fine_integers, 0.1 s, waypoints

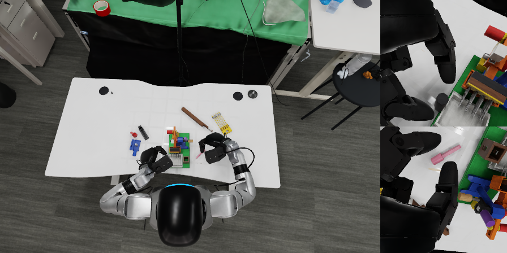R 237 -110 91, -40 30 -87, 66 75 -4, 24, tips 4 70 133, 2 102 128, -42 45 65. L 220 95 65, 1 -47 -88, -100 -4 1, 38, tips 13 -61 128, 11 -107 133, -36 -43 61. Camera -3 -33 1091, 36 0 -93, -2 -100 0
23748,-10978,9061,-9467,-24608,-1913,2375,421,7024,13279,220,10241,12812,-4240,4531,6458,22043,9455,6548,19812,-19065,4855,3797,1257,-6092,12758,1137,-10720,13282,-3630,-4271,6055

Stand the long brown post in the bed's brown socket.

26850,-11685,9157,-13112,-23352,-2755,1994,421,7024,13279,220,10241,12812,-4240,4531,6455,22017,9445,6530,19721,-19110,4859,4498,1266,-6127,12752,1144,-10685,13275,-3630,-4272,6047
